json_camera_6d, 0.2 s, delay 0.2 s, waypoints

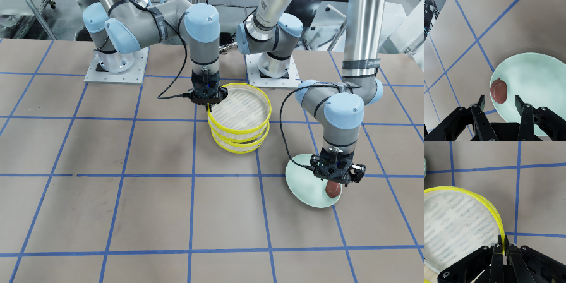R -12 -117 723, 4 49 87, -100 4 2, 8. L 397 125 677, 33 65 68, -80 -19 57, 64. Camera 708, 6 -50 -87
{"right": {"position": [-0.012, -0.117, 0.723], "rotation": [0.025, 0.870, -0.492, -0.999, 0.040, 0.020], "gripper": 0.008}, "left": {"position": [0.397, 0.125, 0.677], "rotation": [-0.502, 0.734, -0.457, -0.798, -0.191, 0.571], "gripper": 0.064}}

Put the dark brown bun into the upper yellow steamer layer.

{"right": {"position": [-0.013, -0.110, 0.735], "rotation": [0.026, 0.872, -0.489, -0.998, 0.054, 0.042], "gripper": 0.000}, "left": {"position": [0.399, 0.129, 0.681], "rotation": [-0.497, 0.731, -0.467, -0.806, -0.189, 0.560], "gripper": 0.064}}
